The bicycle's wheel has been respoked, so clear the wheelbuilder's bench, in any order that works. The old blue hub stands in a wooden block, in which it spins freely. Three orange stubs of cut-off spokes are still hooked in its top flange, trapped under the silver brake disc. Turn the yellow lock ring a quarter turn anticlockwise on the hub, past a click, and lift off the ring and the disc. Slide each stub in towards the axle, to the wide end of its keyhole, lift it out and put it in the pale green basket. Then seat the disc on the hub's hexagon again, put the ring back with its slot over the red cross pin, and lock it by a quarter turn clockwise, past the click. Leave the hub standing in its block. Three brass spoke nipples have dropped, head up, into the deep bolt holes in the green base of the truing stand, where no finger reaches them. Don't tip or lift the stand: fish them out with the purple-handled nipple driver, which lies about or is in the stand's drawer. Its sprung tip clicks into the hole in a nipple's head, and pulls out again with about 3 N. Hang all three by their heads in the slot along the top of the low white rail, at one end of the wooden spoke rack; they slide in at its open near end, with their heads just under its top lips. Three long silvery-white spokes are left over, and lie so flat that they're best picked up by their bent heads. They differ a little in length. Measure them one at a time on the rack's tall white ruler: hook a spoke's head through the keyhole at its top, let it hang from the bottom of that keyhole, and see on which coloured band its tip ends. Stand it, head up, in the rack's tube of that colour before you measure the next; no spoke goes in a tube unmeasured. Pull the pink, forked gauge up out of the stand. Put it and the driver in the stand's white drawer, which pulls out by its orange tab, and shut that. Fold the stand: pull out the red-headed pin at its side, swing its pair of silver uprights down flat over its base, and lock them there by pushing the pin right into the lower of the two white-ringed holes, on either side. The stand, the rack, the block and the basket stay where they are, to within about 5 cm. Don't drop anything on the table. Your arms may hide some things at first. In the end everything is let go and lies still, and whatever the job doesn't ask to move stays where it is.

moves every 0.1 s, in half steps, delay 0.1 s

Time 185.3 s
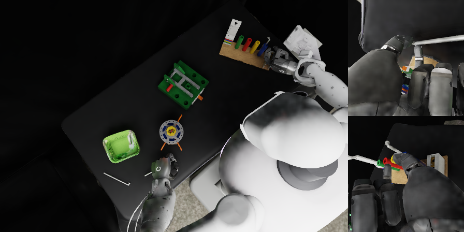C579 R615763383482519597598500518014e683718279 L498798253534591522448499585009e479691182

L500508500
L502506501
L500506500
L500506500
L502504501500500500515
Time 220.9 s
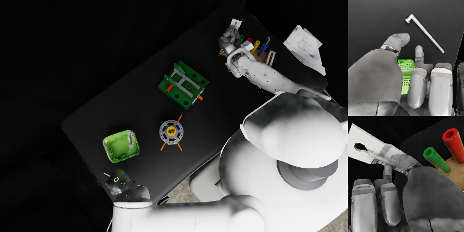C579 R570764409539507592592500461012e636735310 L439790232491598481410499543021e471665215

hold
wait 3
R498498499
R498498496
R499498494
R498498493
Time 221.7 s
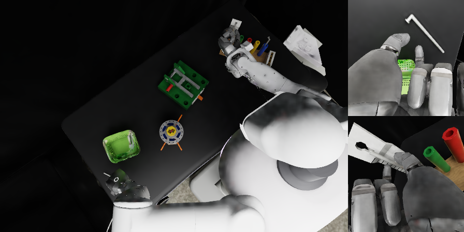C579 R570763408539507592592500461018e636735310 L439790232491598481410499543021e471665215

R498498493
R498498493
R498498493
R498500496
R498500496
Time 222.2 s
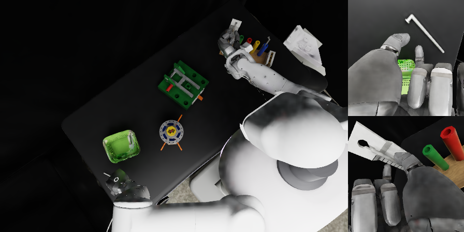C579 R569763407539507592592500461018e636735309 L439790232491598481410499543021e471665215

R498498493
R498498493
R498498493
R498498496
hold
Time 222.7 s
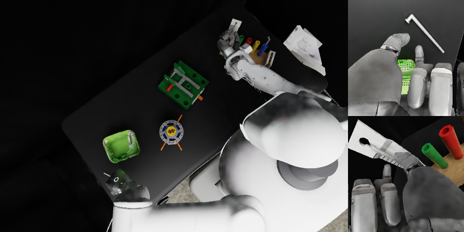C579 R569763405539507592592500461018e635735309 L439790232491598481410499543021e471665215

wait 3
R477502498e478504499
R424504491e428506499
R379500482e392504497
R393492480e408498496
R450492487e460498497
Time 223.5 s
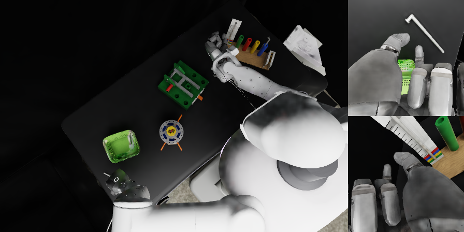C579 R552763403539507592592499461018e623736308 L439790232491598481410499543021e471665215

R491498498
hold
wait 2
R528504506e525502504
R586508519e577500508
R623508522e612494511
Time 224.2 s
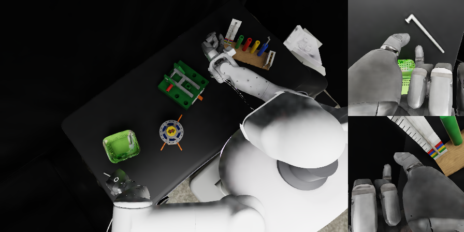C579 R553763403539507592592500461018e622736308 L439790232491598481410499543021e471665215

R601502516e591488508
R542500507e539494504
R507500500
hold
hold
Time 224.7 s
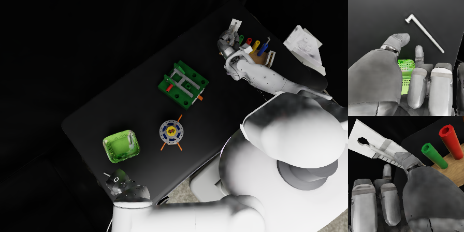C579 R569763405539507592592499461018e637734310 L439790232491598481410500543021e471665215

hold
R500502503
R502502504
R503500510
R505500514
R505500514
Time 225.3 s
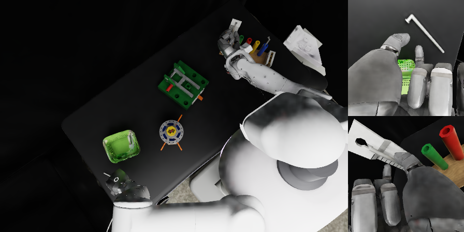C579 R569764407539507592592499461018e637734310 L439790232491598481410500543021e471665215

R505500514
R501500508500500500495
R500500503500500500495
hold
hold
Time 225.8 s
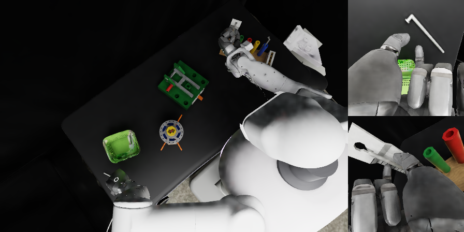C579 R570764409539507592592499461015e636734311 L439790232491598481410500543021e471665215

hold
hold
R500500500500500500486
R500500500500500500486
hold
hold
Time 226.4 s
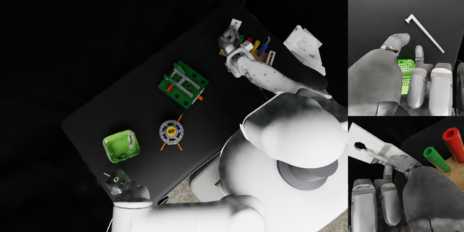C579 R570764409539507592592499461003e636734311 L439790232491598481410500543021e471665215

hold
R500492500
R500484500
R498486499
R500490497
R498492499
R498496499
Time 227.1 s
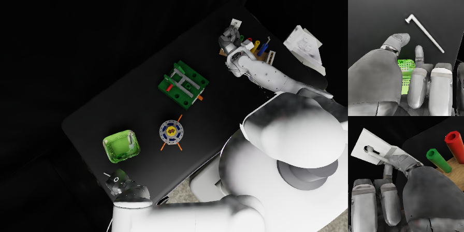C579 R570761409538507592592499461003e637733311 L439790232491598481410500543021e471665215

R500496497
R501496498
R502498497
R504502495
R501502498
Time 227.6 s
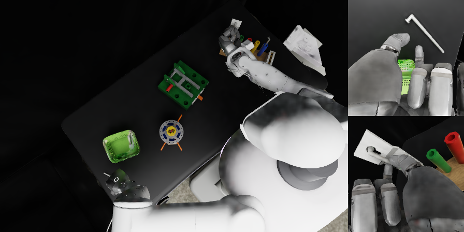C579 R570760408538507592592499461003e638733311 L439790232491598481410500543021e471665215

R497500500
R497500498
R499498494
R499498494
R499500494
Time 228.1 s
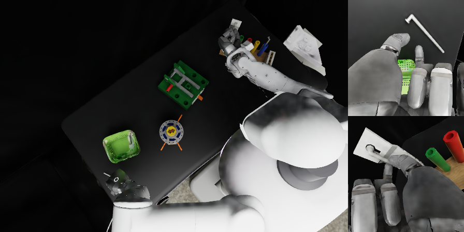C579 R569760407538507592592500461003e638734311 L439790232491598481410500543021e471665215

R498500493
R498500493
hold
hold
hold
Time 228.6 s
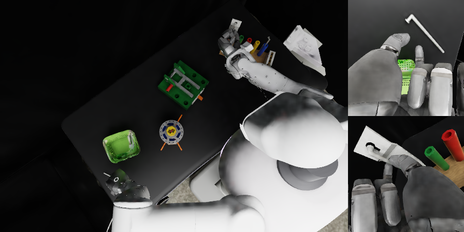C579 R569760406539507592592499461003e638734311 L439790232491598481410500543021e471665215

hold
R497494490
R493488480
R497494488
R499476482500498500499
R495452466500496500499
R512438451500482500499
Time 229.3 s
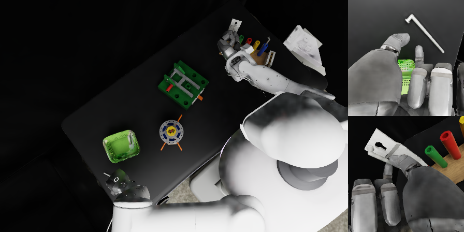C579 R567755401538507592593500462003e642733310 L439790232491598481410500543021e471665215

R528432439499470502499
R534442445498474499499
R529450452498478499499
R515474474500486500499
R504498495e514486508
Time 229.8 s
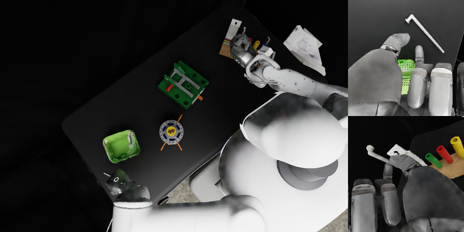C579 R573739387517508598599501483003e661726308 L439790232491598481410500543021e471665215

Re503492510
hold
hold
hold
R500500503e500500500
R501500516501494498499e501500498
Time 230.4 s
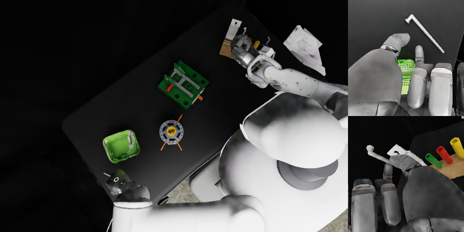C579 R573739387516508598599500484003e663725308 L439790232491598481410500543021e471665215

R500500527502488497499e504500498
R504500535502484497499e504500495
R508500543501482498499e505500494
R512502544500480497499e505500494
R516502542498478499499e508500493
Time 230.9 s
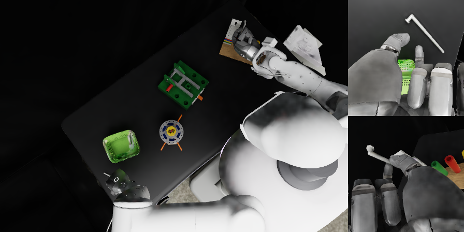C579 R574739396502506600600498498003e664725307 L439790232491598481410500543021e471665215

R521504536497476500499e508500493
R524504531498478503499e508500493
R525504524496480505499e506500492
R524502515496484502499e505500494
R520502510496488502499e504500495
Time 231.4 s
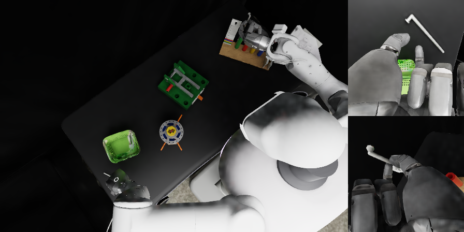C579 R580739404482508598598500518003e666724306 L439790232491598481410500543021e471665215

R512500507498492503499e502500497
R504500501e501500498
hold
hold
hold
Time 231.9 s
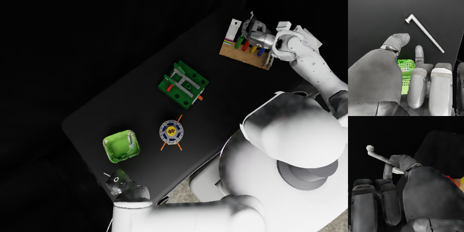C579 R583739405477509597597502523003e666724305 L439790232491598481410500543021e471665215

hold
R502502501
R502506501502500497499
R503508500
R504508501
R504508501503500500499
R502508501
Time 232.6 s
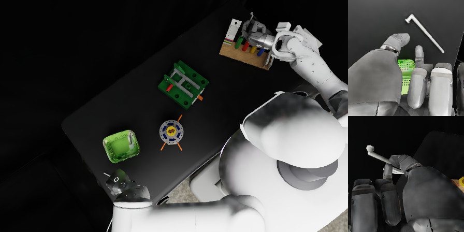C579 R583741405477508597597500523003e666725305 L439790232491598481410500543021e471665215

R502506501
R502504501
R502506501
R500508500
R500508500
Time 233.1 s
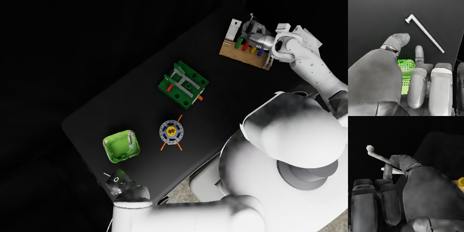C579 R583743405477507597597500523003e666725305 L439790232491598481410500543021e471665215

R500506500
R502506501
R502508501
R500508500
R500504500
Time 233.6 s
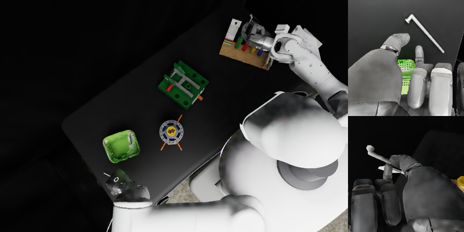C579 R583744405477508597597500523003e666725304 L439790232491598481410500543021e471665215

hold
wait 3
R500504500
R500508500
R500516500
R500520500
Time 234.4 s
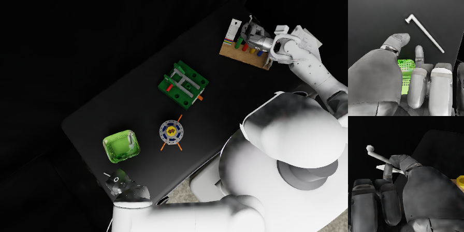C579 R583746405477507597597500523003e666726304 L439790232491598481410500543021e471665215

R500522500
R500524500
R500526500
R500526500
R500524500
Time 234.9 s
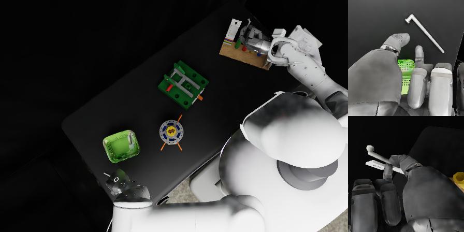C579 R584753405477507597597500523003e664727304 L439790232491598481410500543021e471665215

R499524502
R499524502
R500524500
R500524500
R500524500
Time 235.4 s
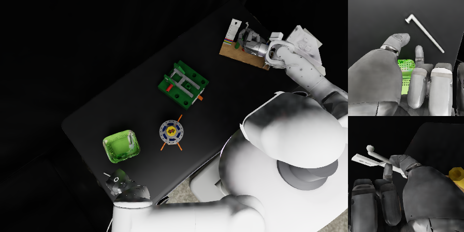C579 R584760405477507597597500523003e662728304 L439790232491598481410500543021e471665215

R500524500
R498524499
R498522499
R500520500
R500510500501500498515
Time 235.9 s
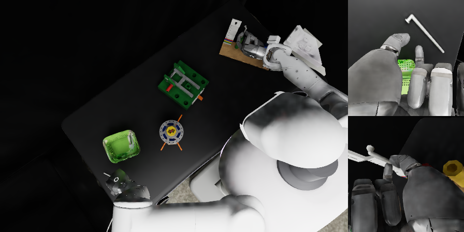C579 R583766405477507597597500523003e660729304 L439790232491598481410500543021e471665215

R500500500501500498515
R500500500500500500509
hold
hold
hold
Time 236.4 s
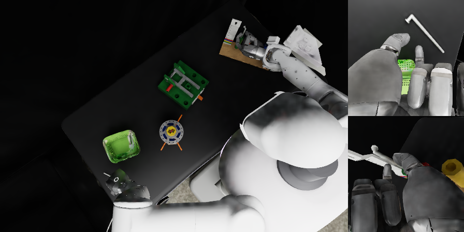C579 R583767405477507597597499523014e660729303 L439790232491598481410500543021e471665215

hold
R501500498
R501500496
R503500490
R505498486
R506500482
R506500482
R504500488
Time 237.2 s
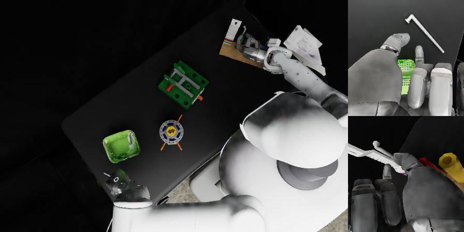C579 R584766402477507597597500523014e662729301 L439790232491598481410500543021e471665215

R506486482
R509472472
R510472470
R508476473
R504488485
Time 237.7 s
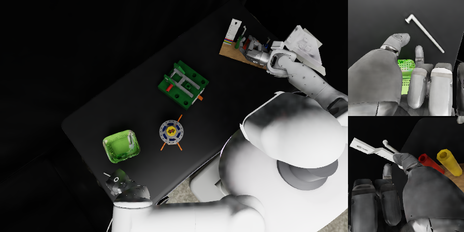C579 R586760395477507597597500523014e668727297 L439790232491598481410500543021e471665215

R502498497
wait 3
L501502498
L502504497
L504508495
L505510494
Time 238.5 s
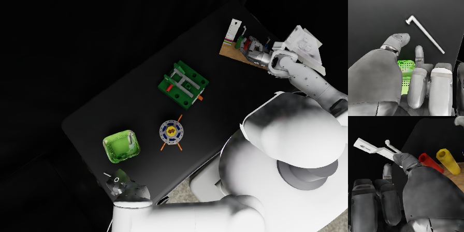C579 R586760395477507597597500523014e669727297 L439791231491598481410500543021e471665215

L505508494
L505508496
L505508496
L505508494e499506484
L504508495e499506484
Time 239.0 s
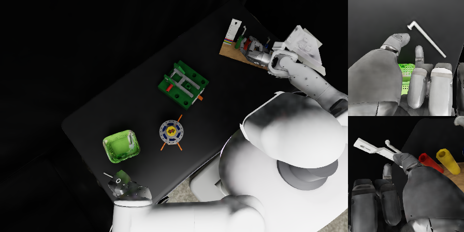C579 R586760395477507597597500523014e669727297 L441793230490598481410499543021e471667215

L502506494
L502504497500500500494
L502504497500500500494
L502504497
L502506497
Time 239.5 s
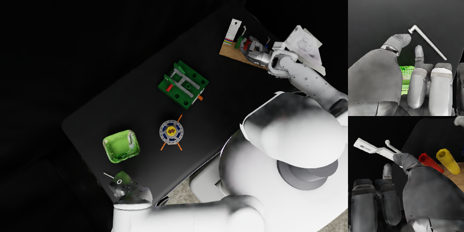C579 R586760395477507597597500523014e669727297 L442795229491598481410500543017e471669213

L502506497
L504504495
L502504497e499504484
L502504497e499504484
L504504495
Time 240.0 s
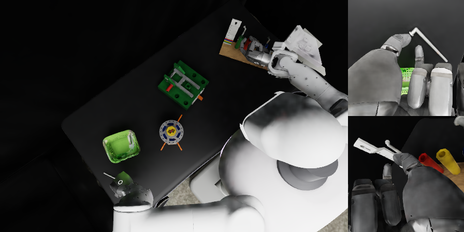C579 R586760395477507597597500523014e669727297 L442796229491598481410500543017e471670212

L504506498
L502506497
L502504497
hold
hold
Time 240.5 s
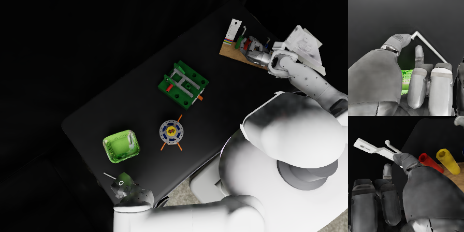C579 R586760395477507597597500523014e669727297 L443797228491598481410500543017e471671212

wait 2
L500502500
L500504500
L500506500
L500506500
L500506500
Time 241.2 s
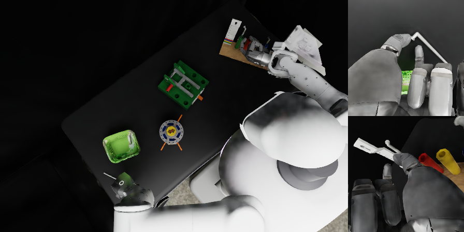C579 R586760395477507597597500523014e669727297 L443798228491598481410500543017e471672212

L500506500
L498506499
L498506499e500506487
L500506500e501506486
L500506497
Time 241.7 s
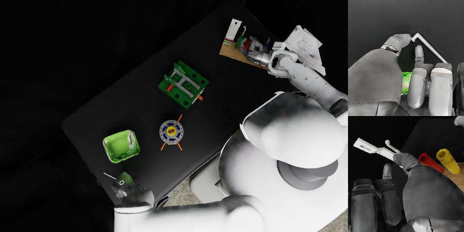C579 R586760395477507597597500523014e669727297 L443799228491598481410500543017e470673211

L501506498
L501504498
L500504500
L500504500
L500504500
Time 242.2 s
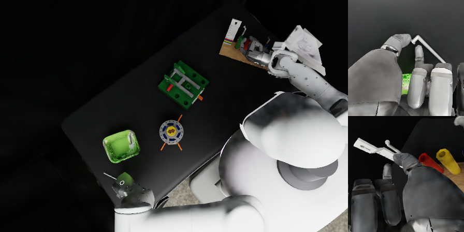C579 R586760395477507597597500523014e669727297 L443801228491598481410500543017e470675210

L500504500
L500504500
L498504499
L498504499
Le501504488
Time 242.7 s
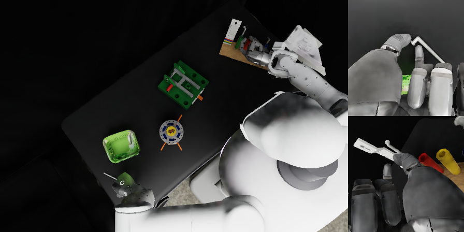C579 R586760395477507597597500523014e669727297 L443801228490598481410499543017e470675210

hold
L500500500
L500498500
hold
hold
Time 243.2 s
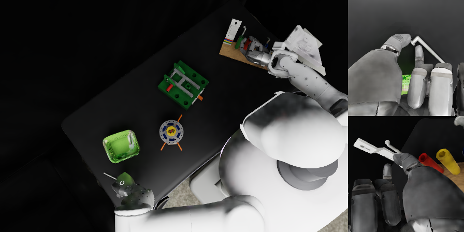C579 R586760395477507597597500523014e669727297 L443801228491598481410499543017e471676209

hold
L500502500500500500491
L501502498500500500491
L501502498500500500492
L500504500500500500495
L500504500500500500495
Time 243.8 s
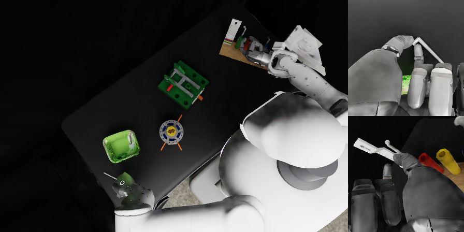C579 R586760395477507597597500523014e669727297 L443802228490598481410499543007e471676209

L503502500498500499495
L500500500500500500495
hold
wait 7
L500492500
L501484498
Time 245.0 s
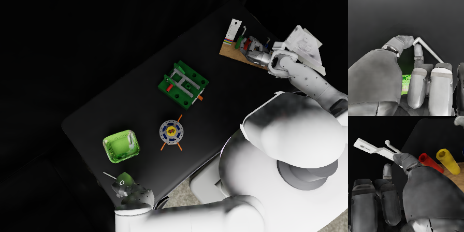C579 R586760395477507597597500523014e669727297 L443801228490598482410499543007e471675209

L500466500
L500450500
L498448503
L496452505
L498472503
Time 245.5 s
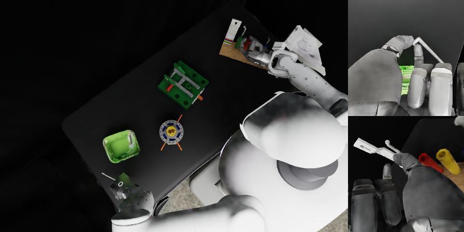C579 R586760395477507597597500523014e669727297 L443790227491598481410499543007e471666206

L499492504
hold
hold
hold
L500502503500496500495
L502502504500490500495
